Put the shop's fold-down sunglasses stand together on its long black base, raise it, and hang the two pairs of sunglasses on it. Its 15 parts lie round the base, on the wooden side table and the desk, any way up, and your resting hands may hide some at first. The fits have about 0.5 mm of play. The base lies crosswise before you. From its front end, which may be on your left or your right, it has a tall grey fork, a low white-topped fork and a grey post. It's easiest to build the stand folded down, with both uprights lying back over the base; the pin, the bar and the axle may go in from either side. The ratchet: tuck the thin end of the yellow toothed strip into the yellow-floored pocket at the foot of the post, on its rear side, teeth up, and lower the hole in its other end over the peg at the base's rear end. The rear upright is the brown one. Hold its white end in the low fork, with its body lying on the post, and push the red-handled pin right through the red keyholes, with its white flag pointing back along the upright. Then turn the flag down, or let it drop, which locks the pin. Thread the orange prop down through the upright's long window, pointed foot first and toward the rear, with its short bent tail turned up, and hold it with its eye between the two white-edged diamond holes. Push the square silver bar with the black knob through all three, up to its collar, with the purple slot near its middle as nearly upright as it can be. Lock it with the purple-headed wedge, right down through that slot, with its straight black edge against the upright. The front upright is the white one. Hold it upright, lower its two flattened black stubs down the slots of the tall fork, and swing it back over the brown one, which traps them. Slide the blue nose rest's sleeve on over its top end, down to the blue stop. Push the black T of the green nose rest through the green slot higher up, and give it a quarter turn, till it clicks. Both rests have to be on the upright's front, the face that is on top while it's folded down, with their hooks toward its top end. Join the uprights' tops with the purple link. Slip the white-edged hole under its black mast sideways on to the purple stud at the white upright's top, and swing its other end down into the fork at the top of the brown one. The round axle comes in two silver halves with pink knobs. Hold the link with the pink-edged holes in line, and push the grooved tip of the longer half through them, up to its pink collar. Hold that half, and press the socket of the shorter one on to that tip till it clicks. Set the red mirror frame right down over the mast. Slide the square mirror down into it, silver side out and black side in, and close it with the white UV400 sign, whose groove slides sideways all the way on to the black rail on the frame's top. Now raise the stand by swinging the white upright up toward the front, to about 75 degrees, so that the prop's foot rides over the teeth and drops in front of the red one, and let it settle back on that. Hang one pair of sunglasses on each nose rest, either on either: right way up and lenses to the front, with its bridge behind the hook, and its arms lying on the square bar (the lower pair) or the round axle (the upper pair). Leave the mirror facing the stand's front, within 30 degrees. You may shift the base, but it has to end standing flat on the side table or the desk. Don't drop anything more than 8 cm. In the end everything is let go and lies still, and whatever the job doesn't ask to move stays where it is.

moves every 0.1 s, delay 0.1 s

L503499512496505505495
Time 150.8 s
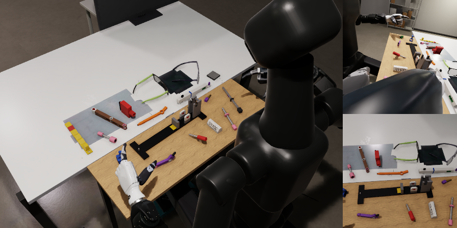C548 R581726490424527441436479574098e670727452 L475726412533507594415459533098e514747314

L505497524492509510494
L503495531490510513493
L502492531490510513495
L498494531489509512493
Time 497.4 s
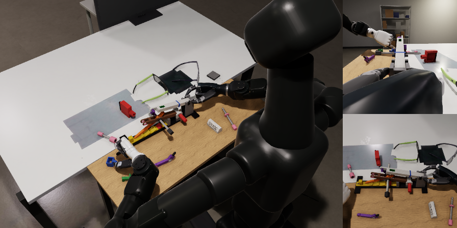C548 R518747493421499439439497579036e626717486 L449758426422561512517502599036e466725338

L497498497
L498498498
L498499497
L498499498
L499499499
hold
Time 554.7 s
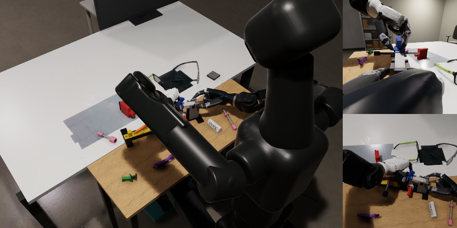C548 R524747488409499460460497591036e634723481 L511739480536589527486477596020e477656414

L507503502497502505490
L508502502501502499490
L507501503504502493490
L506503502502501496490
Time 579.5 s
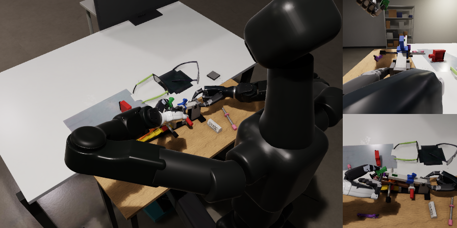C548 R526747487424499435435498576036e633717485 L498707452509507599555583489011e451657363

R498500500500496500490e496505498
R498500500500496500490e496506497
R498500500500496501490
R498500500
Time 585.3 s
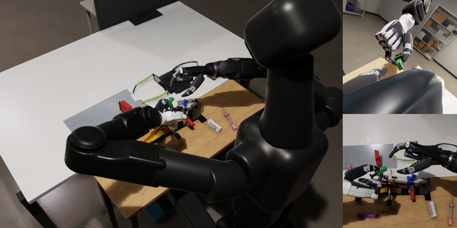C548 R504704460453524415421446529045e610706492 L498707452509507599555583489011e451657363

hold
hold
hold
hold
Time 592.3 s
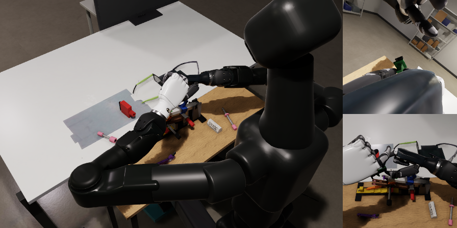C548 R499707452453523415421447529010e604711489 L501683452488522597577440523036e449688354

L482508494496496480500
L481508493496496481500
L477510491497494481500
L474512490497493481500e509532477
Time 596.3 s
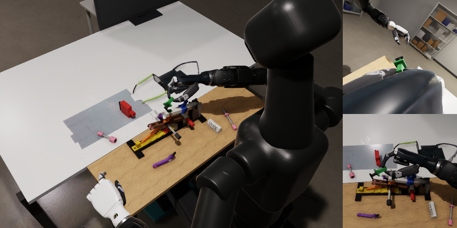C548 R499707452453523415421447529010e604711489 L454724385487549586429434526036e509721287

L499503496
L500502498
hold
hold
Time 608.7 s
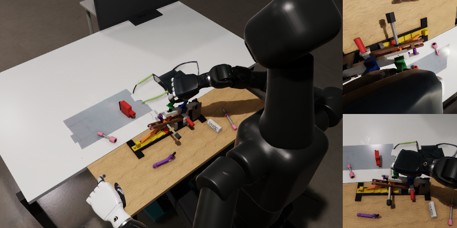C548 R501727470462592496415463463010e599716486 L453724384486548587428435525037e511722287

R500502504
R500501503
R500501503
R500501503
R500501503
R500501503
R500500502
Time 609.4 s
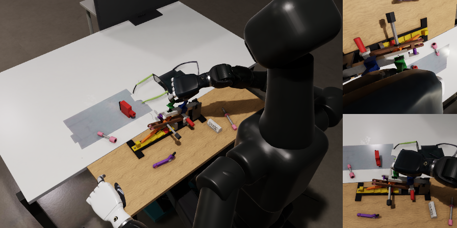C548 R501727471462592496415463464010e599716486 L453724384486548587428435525037e511722287

hold
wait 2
R500502499504500499495
R500503498507501498495
R499502495507500498495
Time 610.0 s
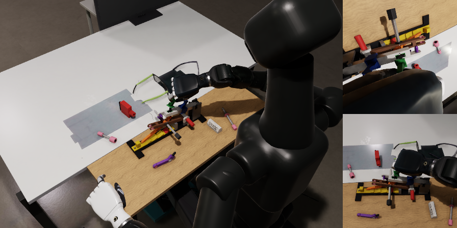C548 R502728472463593501413466463009e599715486 L453724384486548587428435525038e511722287

R499501492507499499495
R499500493506500499495
R499500492505500499495
R498501491505499499495
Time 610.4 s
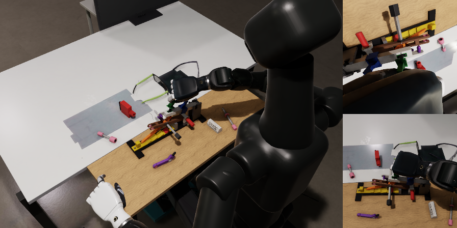C548 R501728472465593511412471462009e597715486 L453724384486548587428435525038e511722287

R498502491505499500495
R498503491505500499495
R498503491505500499495
R499503492
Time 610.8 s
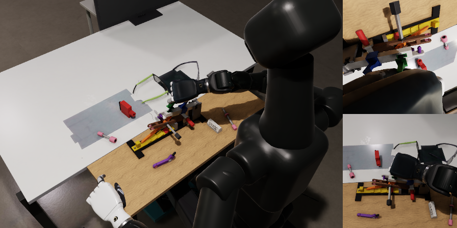C548 R501728471465592519411475461009e595715485 L453724384486548587428435525038e511722287

R499503492
R499503493
R499503493
R499503493
R499502494
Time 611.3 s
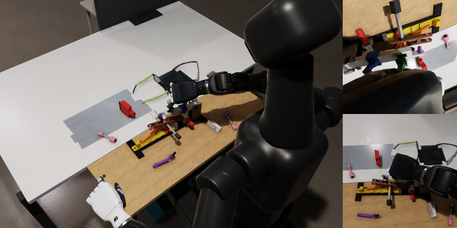C548 R501728471465592521411475461009e595715485 L453724384486548587428435525038e511722287

R499502495
R499502495
R500502496
R500502496
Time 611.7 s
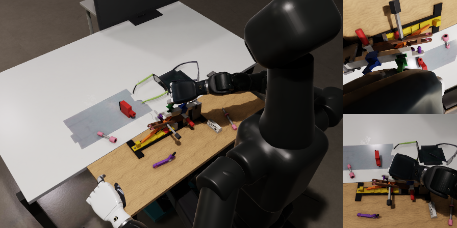C548 R501728471466592521411475461009e595715485 L453724384486548587428435525038e511722287

R500501496
R500501496
R500501496
R500501496
R500501497
R500501497
R500501497
R500501497
R500501497
R500501497
R500501497
R500501497
R500501497
R500501497502498500495
R501501496504498500495
R501501495506497500495
R501500495506497500495
R501500495506497500495
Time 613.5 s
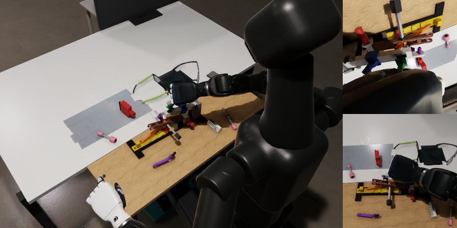C548 R501728470465590526412477458009e594715485 L453724384486548587428435525038e511722287

R502500495506497500495
R502500495506497500495
R502500495507498500495
R501499496504498500495
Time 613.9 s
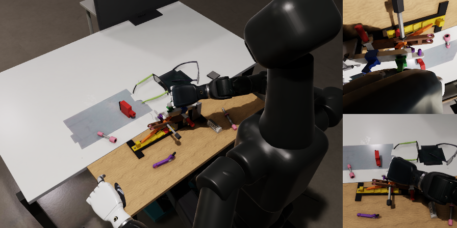C548 R501728469463587532413480455009e594715485 L453724384486548587428435525038e511722287

R501499498
R502499499
R502499499
R501499499
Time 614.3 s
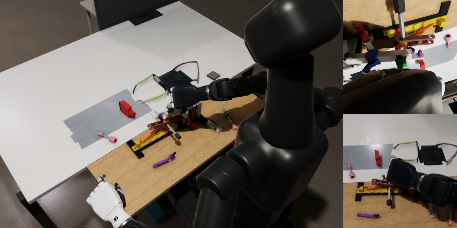C548 R501728469463587533413481454009e594715485 L453724384486548587428435525038e511722287

hold
hold
hold
hold
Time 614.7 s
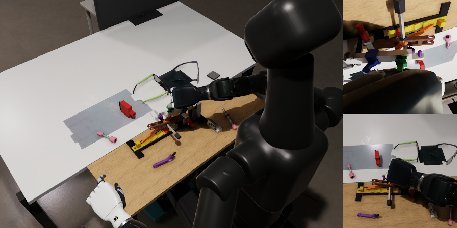C548 R501728469463587533414481454009e594715485 L453724384486548587428435525038e511722287

hold
R500502499
R499504499
R498505498
R498506498
R498508497
R497509497
R498508496
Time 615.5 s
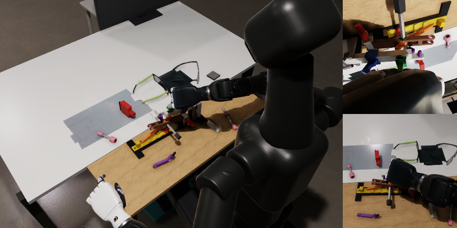C548 R501728469462586534414480453009e594715485 L453724384486548587428435525038e511722287

R498508495
R498507496
R499507496
R499507496
R498507496
R499507496
R499507496
R499507496
R499507496
R499507496
R499507496
R499507496
R500504497
R501501498
R501502498
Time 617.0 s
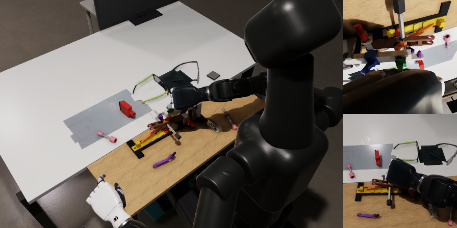C548 R501729468462586533414480453009e594716485 L453724384486548587428435525038e511722287

R500503499
R500503499
R500503499
R500503499
R500503499
R500502499
R500502499
R500502499
R500502499
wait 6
R500501499500501500525
R500501499500501499525
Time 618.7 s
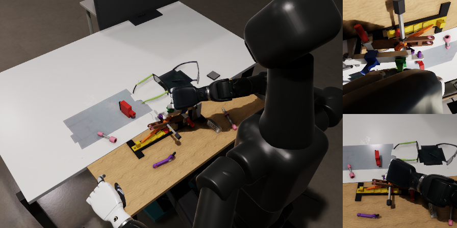C548 R501729468463587533414481454011e594716484 L453724384486548587428435525038e511722287

R500501500500500500514
R498492508501502503505
R499492509501502502500
R500495506
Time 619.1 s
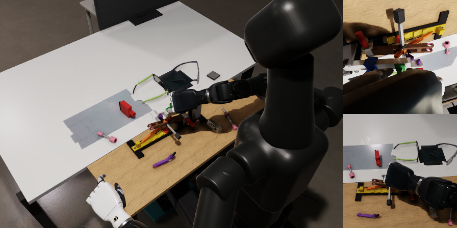C548 R501731466464588531414481452023e594716484 L453724384486548587428435525038e511722287

R500497504
R499498502
R499498502
R500499501
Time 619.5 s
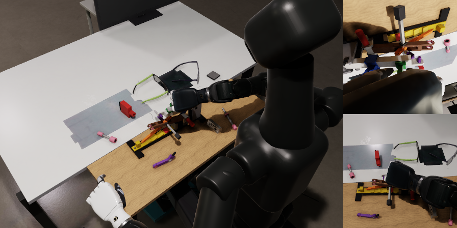C548 R501730467464588531414481453023e594716484 L453724384486548587428435525038e511722287

hold
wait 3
R498501501498502504500
R497502502496504508500
R498506501494504508500
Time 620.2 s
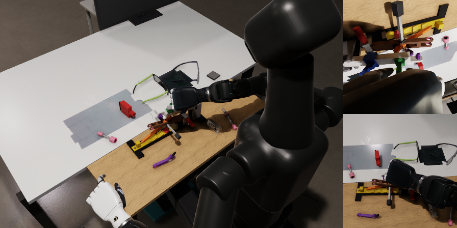C548 R500729468459586532414476455023e595718483 L453724384486548587428435525038e511722287

R499508501493504508500
R499506501495503505500
R500505499
R500502498
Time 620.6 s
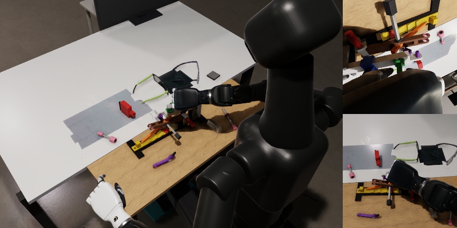C548 R500731468455585528414468460023e597722481 L453724384486548587428435525038e511722287

hold
hold
R499500500500500500474
R499500500500500500474
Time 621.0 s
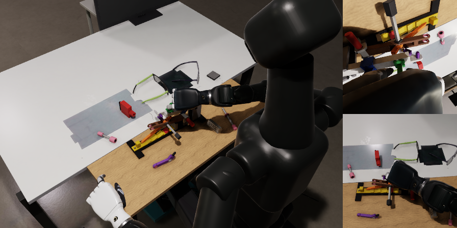C548 R500731468455585528414467460009e598723481 L453724384486548587428435525038e511722287

R499500500500500500495
R500500499500500500495
R500500499500500500495
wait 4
R500501500501494501495
R501503500502488502495
R502502501503485502495
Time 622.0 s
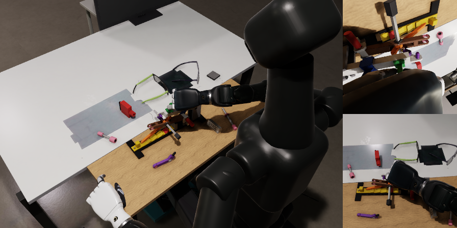C548 R500731468450583525420466451009e600721483 L453724384486548587428435525038e511722287

R503502502503486502495
R503501502503486502495
R503501502503485502495
R502502503503485501495
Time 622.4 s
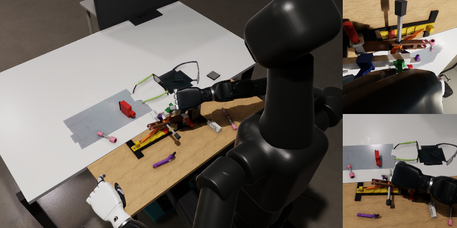C548 R500731468442580518431465436009e605718486 L453724384486548587428435525038e511722287

R502502503504486501495
R502501503504486501495e503472515
R502502502503486501495e500468515
R502501503504485500495
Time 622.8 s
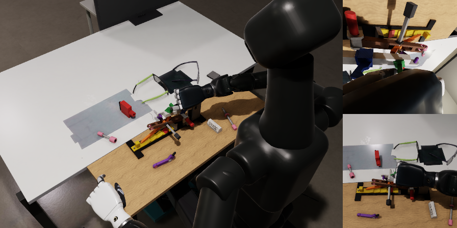C548 R500731468436577508449466421009e606710490 L453724384486548587428435525038e511722287

R501500503504485500495
R501501502504485501495
R501501501503486501495e489475507
R501502501503486500495e487473507
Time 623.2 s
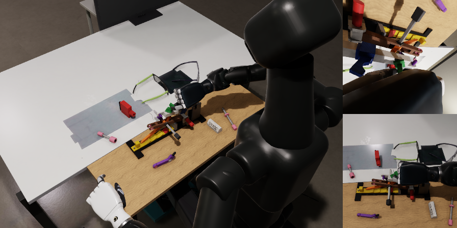C548 R500731468433575499465468412009e604703492 L453724384486548587428435525038e511722287

R501501502505485500495
R500500502504485501495
R500501502503486501495
R500501501503486501495e478479500
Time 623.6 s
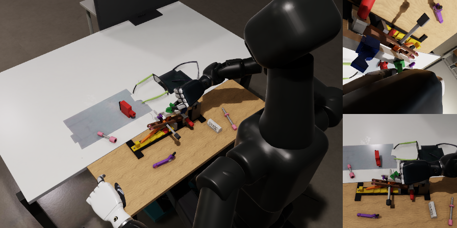C548 R500731468433573488486472405009e598696494 L453724384486548587428435525038e511722287

R500502501503486500495e475477499
R499502502504491499495
R499501501502497499495
hold
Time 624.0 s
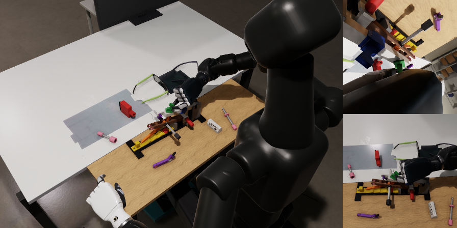C548 R499731468434573482498475403009e592691493 L453724384486548587428435525038e511722287

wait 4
R501501499499500499525
R501501499500500499525
R501501500500500500514
R499499501500501501505
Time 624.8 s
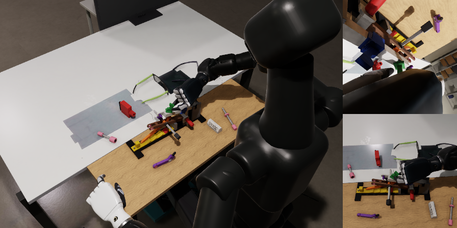C548 R500732468435573482498475403023e592691493 L453724384486548587428435525038e511722287

hold
hold
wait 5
R504493502
R507487503
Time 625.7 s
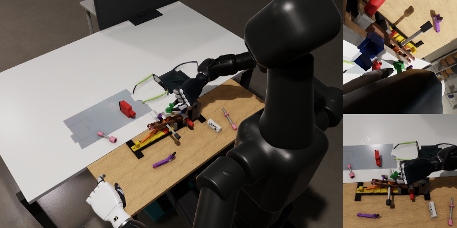C548 R501731467434573482498475403023e593690494 L453724384486548587428435525039e511722287

R510483505
R510482506e509476506
R506489505e504481504
R503495504
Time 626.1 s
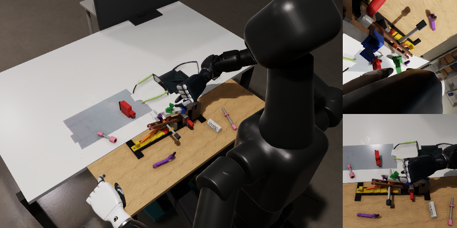C548 R503726469434573483497475403023e595686495 L453724384486548587428435525039e511722287

R500497501
hold
hold
R501499500499500500511
R500499500499500500511
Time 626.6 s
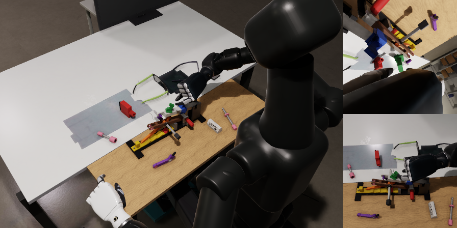C548 R503726469434573482498475403027e596685495 L453724384486548587428435525039e511722287

R500500500500500500507
hold
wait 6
R497496499501501500500e499498500
R488487497502503502500e497493500
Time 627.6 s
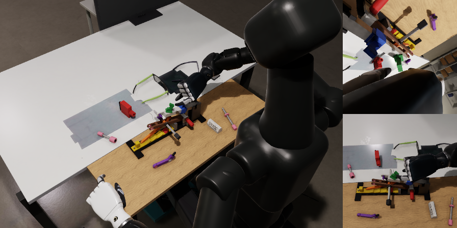C548 R503725469434573484496475403031e595683495 L453724384486548587428435525039e511722287

R480476493504506504500e495488500
R476467491505507505500e494485500
R479466489505505505500e494485499
R486476492503503504500e495489499
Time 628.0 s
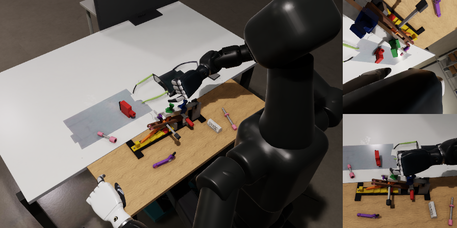C548 R495716468430571494488480403031e594681495 L453724384486548587428435525039e511722287

R494488494e497494499
R498496497
hold
hold
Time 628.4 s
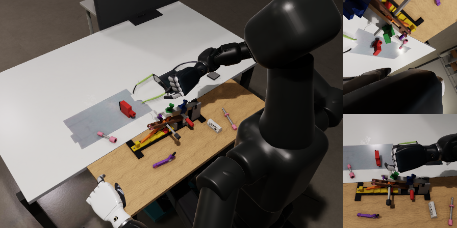C548 R493713466428570496487481403031e593679495 L453724384486548587428435525039e511722287

hold
R499501499e499500500
R497502497501502500500e499503499
R493503495501503501500e498507499
R490502491501504502500e496511498
R488505490501506502500e495515498
R487504487500507503500e495518497
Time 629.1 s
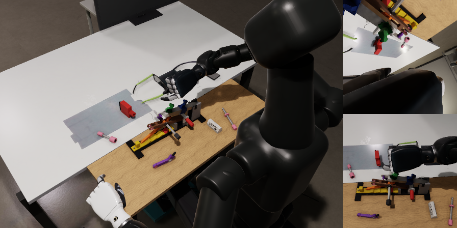C548 R489714465427568502481483403031e592682494 L453724384486548587428435525039e511722287

R486503486500508504500e494521496
R486501485499509505500e494524495
R487499486498511505500e494526494
R489496488497512505500e494528492
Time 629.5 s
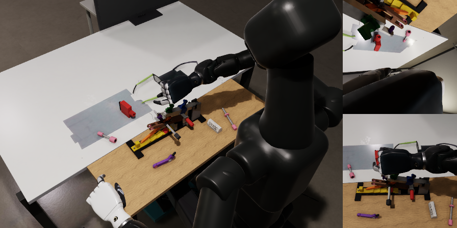C548 R484713461424564514467482407031e589690492 L453724384486548587428435525039e511722287

R491493489495513505500e494529491
R493492492493515505500e494530490
R497491494492516505500e495530489
R501491496491516505500e495530488
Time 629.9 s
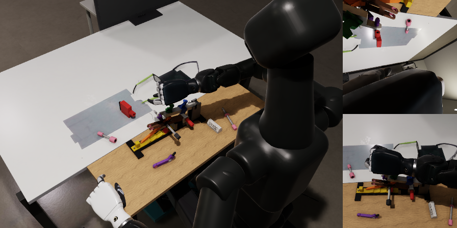C548 R481709461425560529446471421031e587701488 L453724384486548587428435525039e511722287

R504491499489516504500e496529487
R507492502488516503500e497528487
R510493504488515503500e497526487
R512496505487514502500e498524487
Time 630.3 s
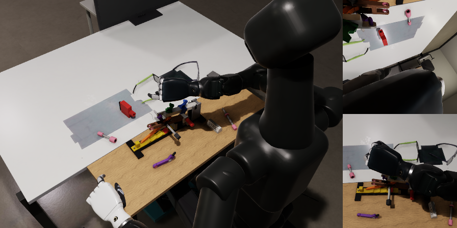C548 R484705463430561537433460438031e586710484 L453724384486548587428435525039e511722287

R514498506488514501500e499522487
R514499505489512501500e499520488
R512501503489510501500e500517489
R511502504491508501500e500514491
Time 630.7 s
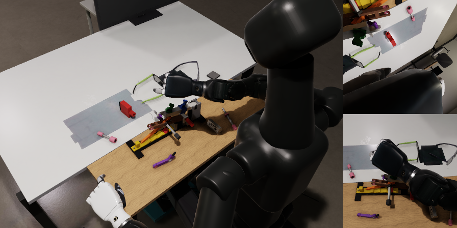C548 R490705466437568539423451460031e585717480 L453724384486548587428435525039e511722287

R508501503493506501500e500510493
R505501502496504501500e501506496
R502500501e500503498
hold
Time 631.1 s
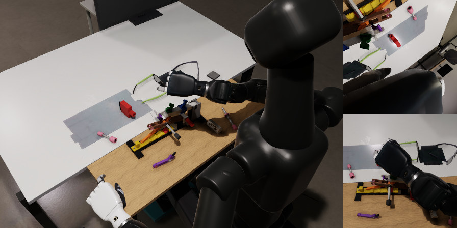C548 R491706467438569538421449466032e585720478 L453724384486548587428435525039e511722287

hold
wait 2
R503505501498501500500e501506496
R509519501494505499500e505523484
R517536502488511497500e508542468
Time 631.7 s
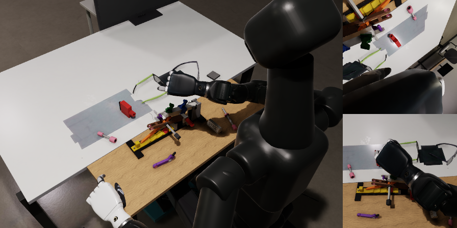C548 R494709469440570539420447473032e587726473 L453724384486548587428435525039e511722287

R523549500483514495500e512552455
R525550498482513495500e514549453
R519538497487509497500e512534464
R510520497493504498500e507517481
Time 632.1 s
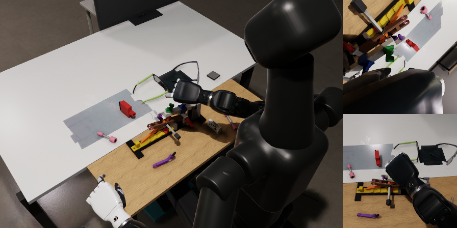C548 R502723469449579534415448495032e589737463 L453724384486548587428435525039e511722287

R503508498
hold
hold
hold
